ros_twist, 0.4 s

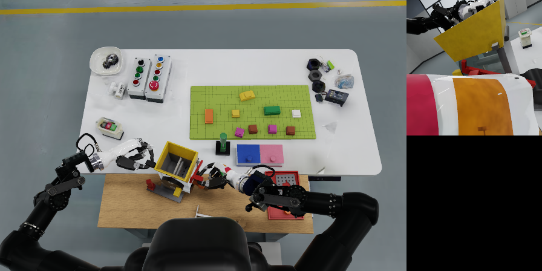R 328 8 167, -1 100 -8, 89 -3 -45, 20, tips -71 113 181, -80 164 200, -69 120 145, -87 120 134, -108 124 127. L 362 163 215, -45 -87 -18, 89 -43 -17, 17, tips -1 144 169, 5 187 182, 17 144 132, 32 153 122, 53 161 116. Camera 19 -29 1207, 41 2 -91, 2 -100 -2

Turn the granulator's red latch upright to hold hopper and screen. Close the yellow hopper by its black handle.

right_twist: {linear: {x: 0.000, y: 0.000, z: 0.000}, angular: {x: 0.00, y: 0.00, z: 0.00}}
right_gripper: {position: 0.004}
right_thumb: {thumb_x: 0.000, thumb_y: 0.000, thumb_z: 0.000}
right_index: {index_x: 0.000, index_y: 0.000, index_z: 0.000}
right_middle: {middle_x: 0.000, middle_y: 0.000, middle_z: 0.000}
right_ring: {ring_x: 0.000, ring_y: 0.000, ring_z: 0.000}
right_little: {little_x: 0.000, little_y: 0.000, little_z: 0.000}
left_twist: {linear: {x: 0.001, y: 0.000, z: -0.001}, angular: {x: 0.00, y: 0.01, z: 0.00}}
left_gripper: {position: 0.040}
left_thumb: {thumb_x: 0.000, thumb_y: -0.011, thumb_z: 0.004}
left_index: {index_x: -0.002, index_y: 0.022, index_z: 0.002}
left_middle: {middle_x: 0.000, middle_y: 0.000, middle_z: 0.000}
left_ring: {ring_x: 0.000, ring_y: 0.000, ring_z: 0.000}
left_little: {little_x: 0.000, little_y: 0.000, little_z: 0.000}
